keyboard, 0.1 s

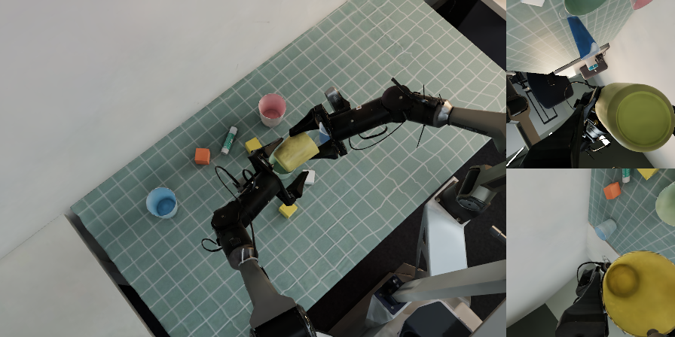R 113 933 346, -87 43 -26, 50 75 -44, 72. L 82 936 309, 60 26 76, -61 -47 64, 91. Camera 1161, 0 96 29, 100 0 0

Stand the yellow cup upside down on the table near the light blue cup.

R> f1 s1 x41 L> r1 x42
